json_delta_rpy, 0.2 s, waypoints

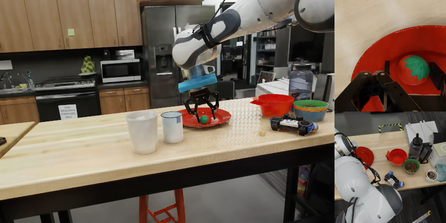R 642 -3 31, -19 -15 -97, 68 69 -24, 58. Camera 3 605 314, 80 -53 -27, -57 -82 -7

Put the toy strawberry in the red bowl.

{"arm": {"position": {"x": 5.9, "y": -0.5, "z": -8.0}, "rotation": {"roll": -1.3, "pitch": -1.5, "yaw": -1.0}, "grip": 0.65}}
